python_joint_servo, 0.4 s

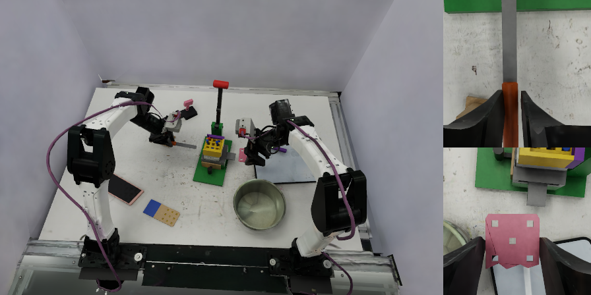R joints 13 95 76 -50 -42 -64, 325 -132 147, 9 72 -69, 100 -8 4, 54. L joints -8 122 100 -66 44 92, 407 153 87, -6 -69 -72, -98 16 -8, 16. Camera -152 -48 935, 54 1 -84, 3 -100 1
right.servo_j([0.227, 1.659, 1.328, -0.879, -0.741, -1.116])
right.gripper.move(0.054)
left.servo_j([-0.146, 2.134, 1.746, -1.147, 0.764, 1.603])
left.gripper.move(0.016)

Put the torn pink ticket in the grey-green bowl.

right.servo_j([0.172, 1.464, 1.142, -1.141, -0.792, -1.410])
right.gripper.move(0.014)
left.servo_j([-0.148, 2.119, 1.734, -1.141, 0.759, 1.591])
left.gripper.move(0.000)
